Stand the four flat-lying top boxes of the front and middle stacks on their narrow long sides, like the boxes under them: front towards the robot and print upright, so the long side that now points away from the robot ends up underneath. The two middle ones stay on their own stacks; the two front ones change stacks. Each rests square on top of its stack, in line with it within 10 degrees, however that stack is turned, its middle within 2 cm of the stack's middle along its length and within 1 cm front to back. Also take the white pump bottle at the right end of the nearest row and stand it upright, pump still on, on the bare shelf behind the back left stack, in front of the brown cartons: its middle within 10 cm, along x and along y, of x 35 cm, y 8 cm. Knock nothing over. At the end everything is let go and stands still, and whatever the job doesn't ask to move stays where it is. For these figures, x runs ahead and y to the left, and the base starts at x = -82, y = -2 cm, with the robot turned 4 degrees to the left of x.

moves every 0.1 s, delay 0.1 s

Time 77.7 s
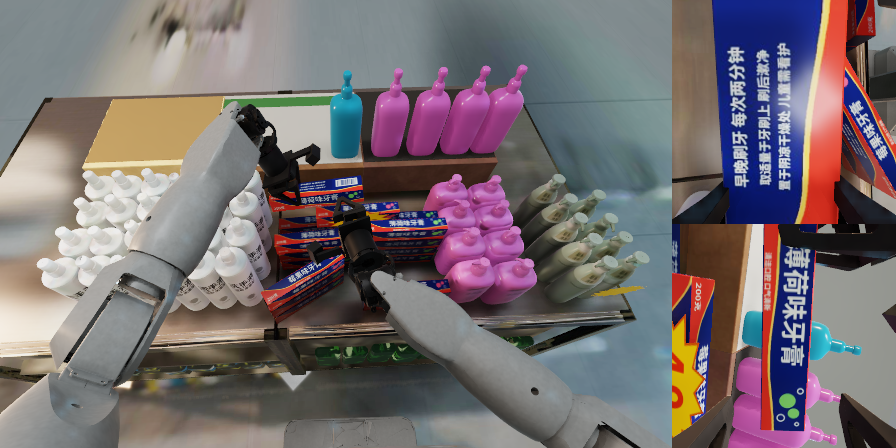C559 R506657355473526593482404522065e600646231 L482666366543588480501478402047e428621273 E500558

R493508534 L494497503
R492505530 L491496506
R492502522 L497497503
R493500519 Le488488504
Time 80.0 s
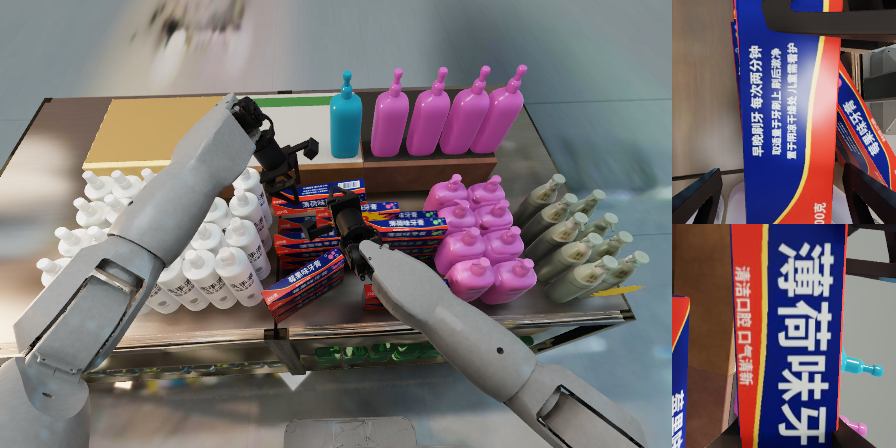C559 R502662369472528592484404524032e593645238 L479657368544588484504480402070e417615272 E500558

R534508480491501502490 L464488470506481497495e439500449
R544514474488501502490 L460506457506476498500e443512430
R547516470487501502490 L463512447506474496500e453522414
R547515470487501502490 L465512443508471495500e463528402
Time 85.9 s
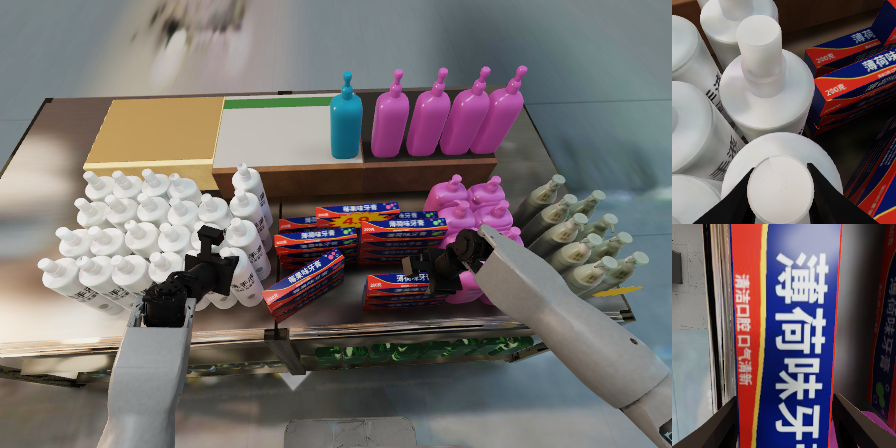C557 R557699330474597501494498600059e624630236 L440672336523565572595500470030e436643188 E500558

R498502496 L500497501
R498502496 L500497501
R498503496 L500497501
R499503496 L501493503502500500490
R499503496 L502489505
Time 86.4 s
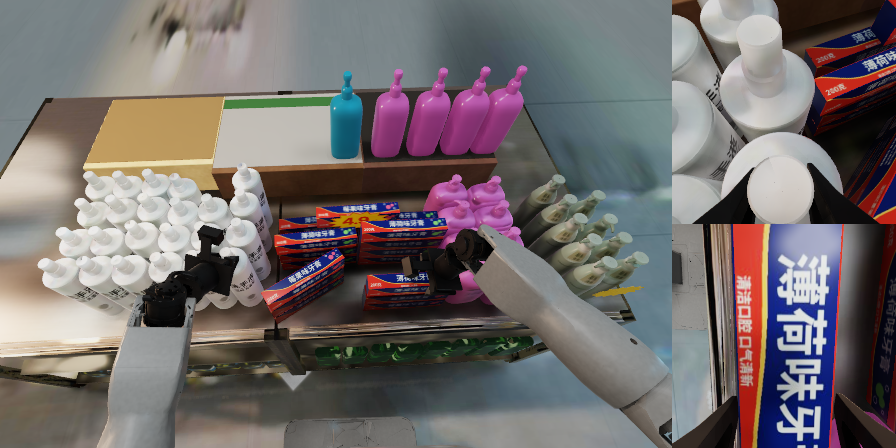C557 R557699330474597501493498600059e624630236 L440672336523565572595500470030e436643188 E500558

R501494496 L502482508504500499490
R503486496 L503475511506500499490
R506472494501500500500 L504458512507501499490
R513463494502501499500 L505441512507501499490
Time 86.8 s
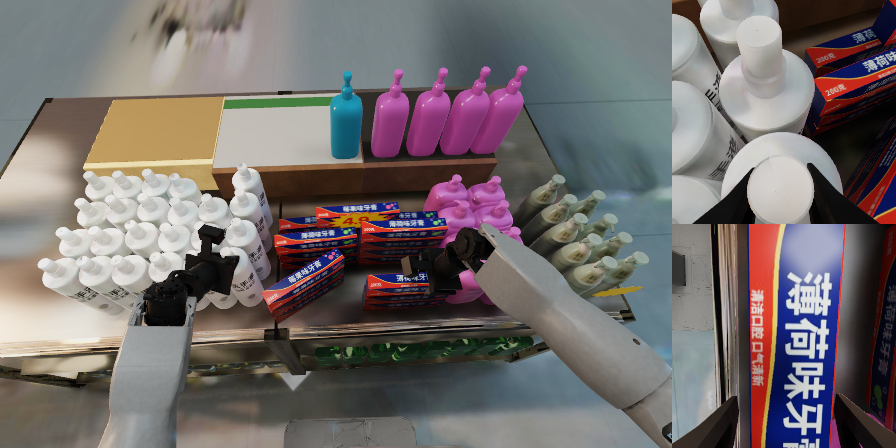C557 R557693329473596501493497600059e627628234 L441671336522567571596499471030e436643189 E500558

R517459483508500499500 L505425512508501499490
R516463473512500499500 L504418512509501500490
R510481472507499499500 L502442510508501500490
R509487471506499499500 L503445507507502500490e486497513
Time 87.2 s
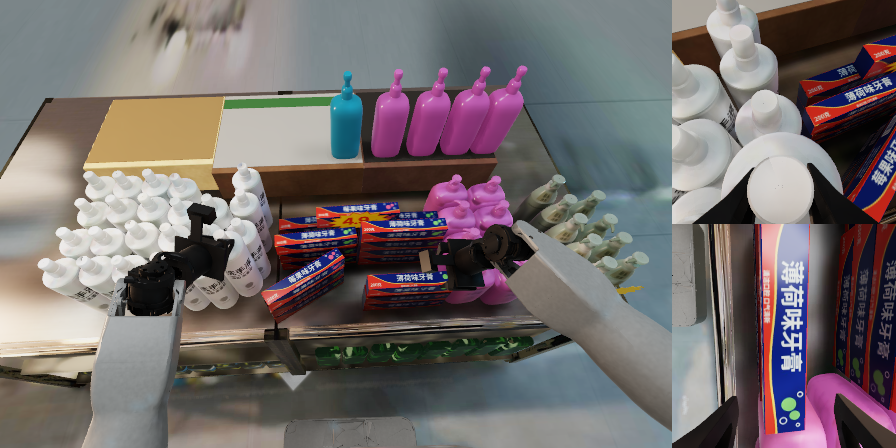C557 R563677324474595515493483598059e636623226 L442650338522564574596500471030e434643193 E500558

R505488481506500500500 L503462505505502500490e488497509
R507480476508500500500 L503459508507502500490
R509486480507500499500 L503455507506501500490
R509483477507499499500 L503441504505500500490e386448515
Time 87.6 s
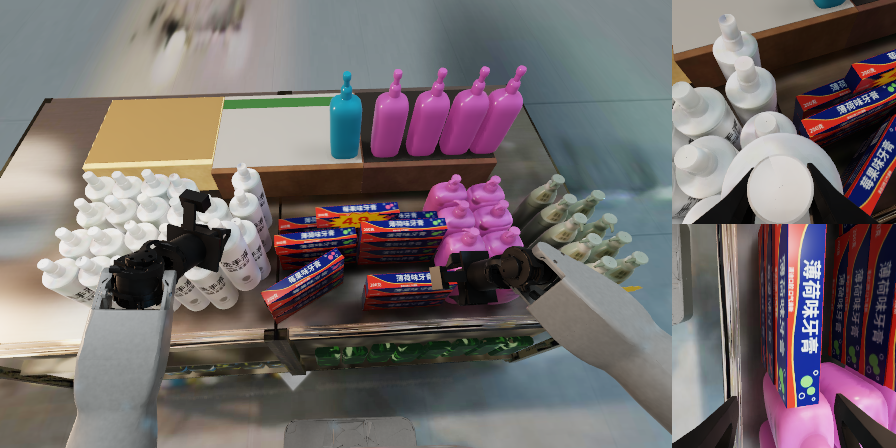C557 R565670319472592527494470595059e644618217 L442643339523563574596499472030e427642195 E500558

R508483475507500499500 L504425500503502501490e364431524
R506490481504500499500 L504410498503502502490e360419534
R503500488 L506399496502501502490e360407543
R501503497 L508396495e366402547
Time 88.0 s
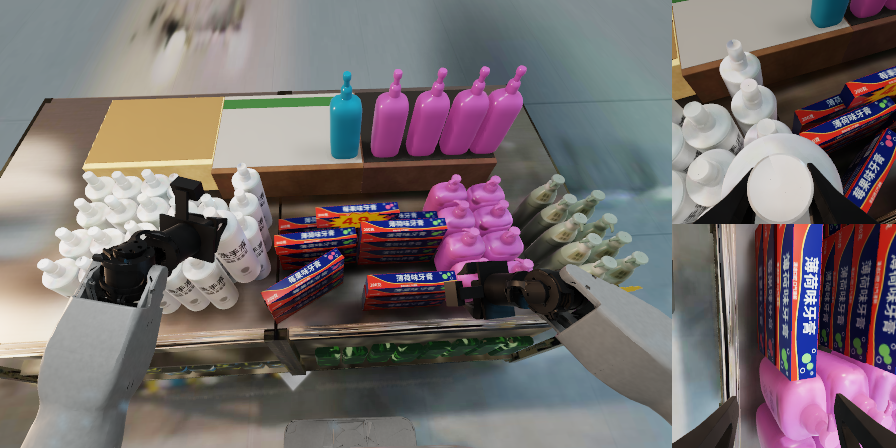C557 R567665313473590533493464593059e649612210 L443633339524561576596498471030e410634197 E500558

R500502498 L509395494e377401550
R500502498 L508408493500501503490e396411545
R500501498 L506422493500500504490e414422538
R500502498 L505437493500500504490e432434531
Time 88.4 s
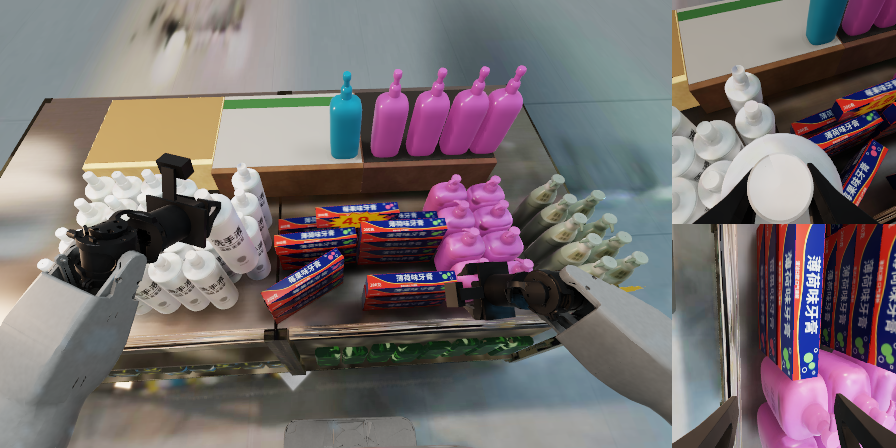C557 R567665313473590533493464593059e649612210 L444620339525561576596498470030e392623203 E500558

L504449494501500503490e449448524
L503461496502500503490e465462517
L501470501504500502490e480477511
L499478505505500501490
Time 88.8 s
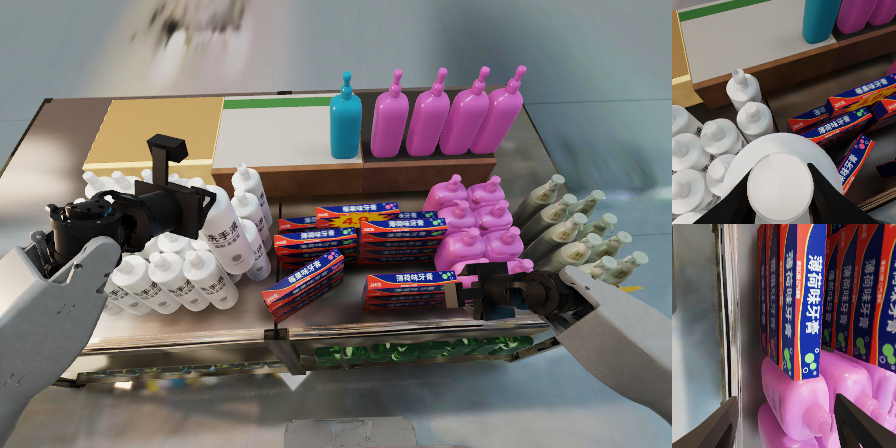C557 R567665313473591533493464593059e649612210 L445612336524564573595500469030e380612208 E500558

L499482507505499499490
L499483506505499499490
L500483506505499499490
L499483506505499499490
L499483505505499499490
L499483505505499499490
L499483506505499499490
L510483508505499499490
R500498500 L520482510505499499490
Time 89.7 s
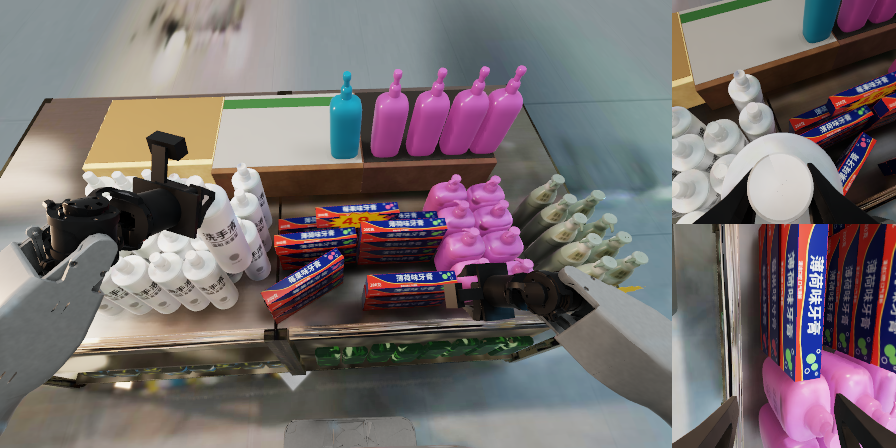C557 R567666313473591533493464593059e649612209 L445611337523565573595501469030e379610210 E500558

L535480513505499498490e508506533
L543477515505500498490e511506542
L547474522506500499490
L547471530508498499490e524511558
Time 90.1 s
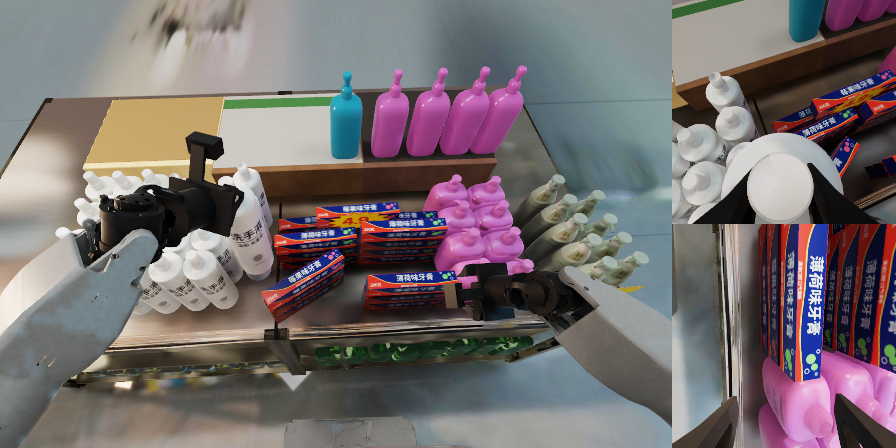C557 R567666313473591533493464593059e649612209 L460613339524566571595500468030e383614221 E500558

L542471544507498499490e526507565
L540473554506498499490e527502571
L531473567506498498490e524494573
L522471578506497499490e523487575
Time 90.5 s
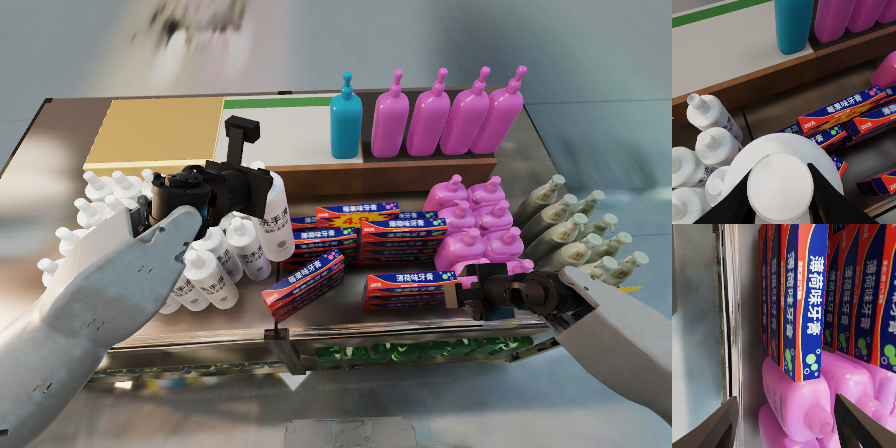C557 R567666313473591533493464593059e649612209 L469613347524566571595500468030e388617233 E500558

L515470587506497499490e520480576
L511469593506497499490e519475577
L509469597506498499490e519470576
L508468601506498498490e520466576
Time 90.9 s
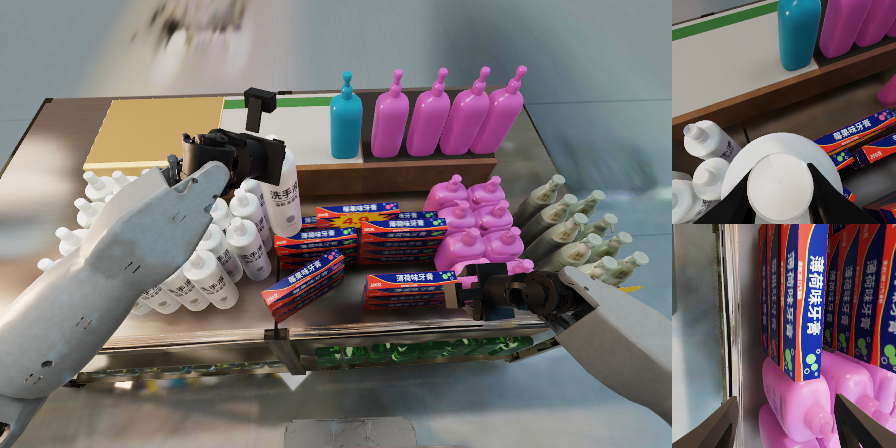C557 R567666313473591533493464593059e649612209 L473613365523566571595501469030e393614250 E500558

L507466603507498498490e522462576
L506465606507498499490e523459575
L506469605507497499490e526458572
L508474604507497499490e528458570
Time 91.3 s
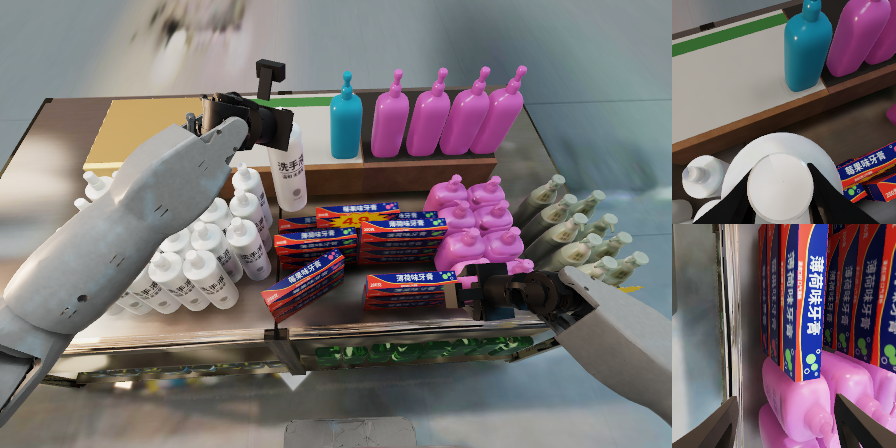C557 R567666313473591533493464593059e649612209 L475614382523567571595500468030e397609263 E500558

L515491587507498498490e527467557
L521506570507498498490e527477544
L524519547507498498490e524490528
L524521522506499498490
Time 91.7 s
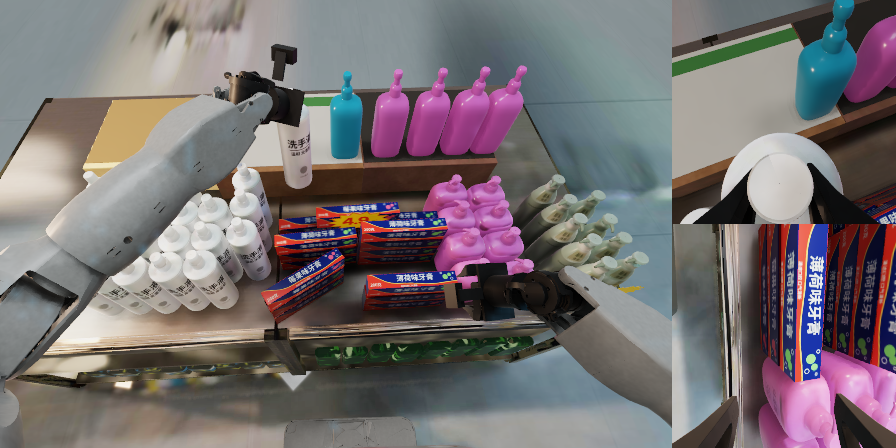C557 R567666313473591533493464593059e649612209 L478622404521565573595502470030e403603277 E500558

L525520507504500497490
L522523507504499497490
L521524510505499498490
L522523510506499498490
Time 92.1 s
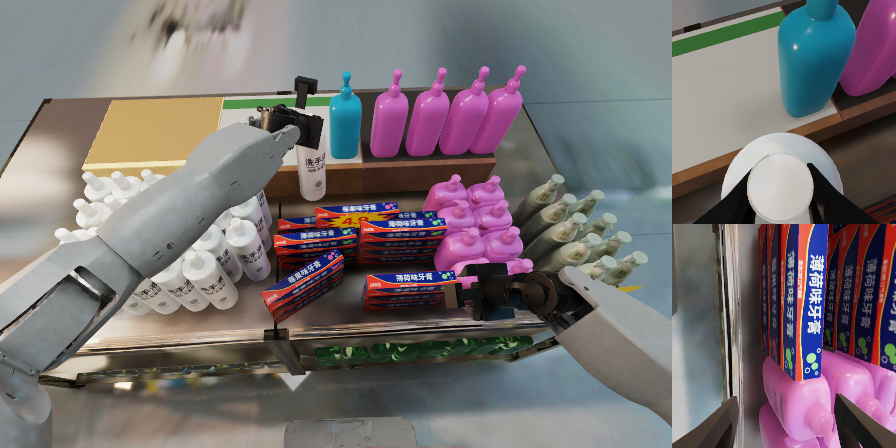C557 R567666313473591533493464593059e649612209 L487643405521566572595502470030e411608278 E500558

L519518510506499497490
L518515510505499497490
L512510510505499497490
L506506511506499498490
